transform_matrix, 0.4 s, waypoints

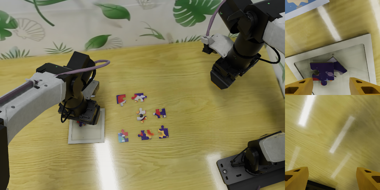R 233 -294 142, 0 0 -100, 43 -90 -1, 55. L 266 127 34, -2 0 -100, -49 -87 1, 42. Camera -14 23 753, 38 -11 -92, -28 -96 0
right matrix: 0.903 0.430 -0.003 0.233 0.430 -0.903 0.004 -0.294 -0.001 -0.005 -1.000 0.142; gripper: 0.055
left matrix: 0.870 -0.493 -0.019 0.266 -0.493 -0.870 -0.001 0.127 -0.016 0.011 -1.000 0.034; gripper: 0.042

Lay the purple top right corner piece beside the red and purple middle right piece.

right matrix: 0.903 0.430 -0.005 0.233 0.430 -0.903 0.004 -0.293 -0.003 -0.006 -1.000 0.142; gripper: 0.056
left matrix: 0.869 -0.495 -0.006 0.267 -0.495 -0.869 0.003 0.131 -0.006 0.000 -1.000 0.036
